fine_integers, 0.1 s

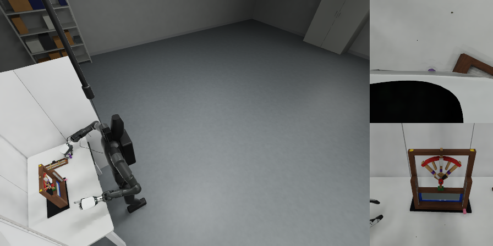R 433 -386 30, -10 30 -95, 91 42 4, 29, tips -59 127 173, -54 180 166, -41 122 106, -58 127 97, -85 124 93. L 404 264 171, 66 -61 -44, 69 26 67, 44, tips -5 120 188, -5 184 181, 5 124 115, 24 130 113, 45 130 116. Camera -29 1224 1692, -37 -59 -72, -84 53 0
43262,-38631,3027,-15495,-24303,-2954,2911,-5943,12726,17346,-5397,17954,16639,-4067,12193,10569,-5849,12722,9724,-8518,12383,9265,40410,26379,17055,14561,14100,612,4433,-514,11960,18758,-545,18435,18136,466,12368,11459,2354,12964,11273,4456,13030,11646

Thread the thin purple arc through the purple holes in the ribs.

43300,-38646,3038,-15500,-24335,-2950,2380,-5923,12813,17325,-5389,17907,16633,-4067,12193,10568,-5849,12722,9723,-8517,12383,9263,40410,26378,17047,14567,14100,614,5020,-518,12015,18746,-546,18384,18131,466,12368,11456,2354,12964,11272,4456,13030,11646
